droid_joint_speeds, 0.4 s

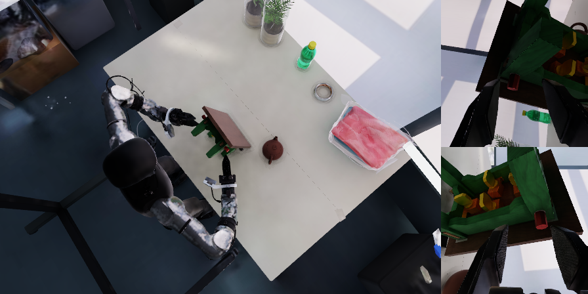R joints -41 -84 76 -15 -29 -14 -48, 270 -95 161, 55 83 11, -8 -7 99, 43. L joints -56 82 -98 -12 25 -15 62, 262 95 166, 55 -80 24, 7 -24 -97, 43. Camera 107 -282 1257, 15 21 -97, 79 -61 -1

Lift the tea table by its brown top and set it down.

[-0.58, 0.10, 0.20, 0.92, 1.48, -1.23, 1.65, 0.47, -0.69, -0.03, -0.25, 1.02, -1.60, -1.52, -1.98, 0.48]
